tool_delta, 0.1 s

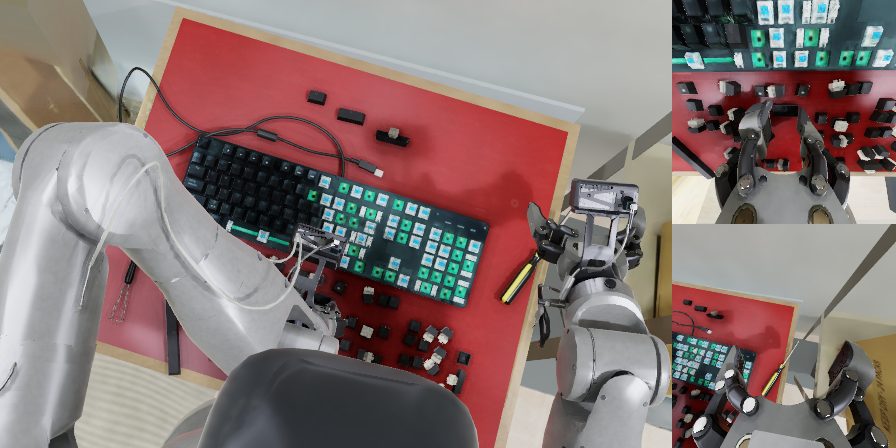R 304 1066 206, 7 58 81, 100 1 -9, 121. L -27 1200 98, 10 94 33, 95 0 -30, 31. Camera 1218, 0 99 17, 100 0 0

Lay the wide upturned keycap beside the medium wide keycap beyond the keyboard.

L509501479500500500469
